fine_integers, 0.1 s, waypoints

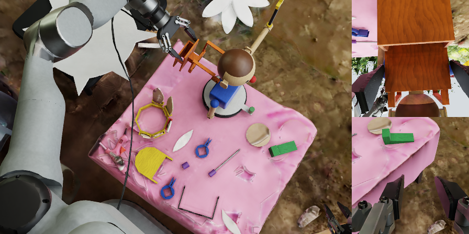R 474 -343 152, 47 56 -68, 76 -64 0, 41. L 578 289 195, 6 -80 -60, 100 8 -1, 78. Camera 158 -1 1275, 20 16 -97, 64 -77 0
47367,-34349,15169,-23628,-10957,-10280,4089,57801,28934,19540,15824,17343,-8023,7774

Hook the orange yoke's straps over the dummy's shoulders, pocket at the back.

47384,-34354,15172,-23630,-10941,-10308,4040,57827,28132,19325,15809,17275,-8087,3644
